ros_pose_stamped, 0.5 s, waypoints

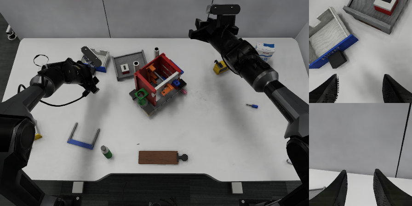R 524 -124 281, 88 28 -39, 24 -96 -14, 30. L 439 252 98, 48 -13 -87, -67 -69 -27, 50. Camera -14 16 840, 43 1 -90, 2 -100 0
right_pose: {position: {x: 0.5242, y: -0.1242, z: 0.2810}, orientation: {x: -0.831, y: -0.064, z: -0.539, w: 0.125}}
right_gripper: {position: 0.0298}
left_pose: {position: {x: 0.4391, y: 0.2522, z: 0.0983}, orientation: {x: -0.883, y: 0.393, z: -0.255, w: 0.039}}
left_gripper: {position: 0.0497}

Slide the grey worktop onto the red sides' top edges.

right_pose: {position: {x: 0.5358, y: -0.1129, z: 0.2476}, orientation: {x: -0.785, y: -0.074, z: -0.529, w: 0.315}}
right_gripper: {position: 0.0287}
left_pose: {position: {x: 0.4758, y: 0.2154, z: 0.0881}, orientation: {x: -0.829, y: 0.490, z: -0.240, w: -0.124}}
left_gripper: {position: 0.0499}
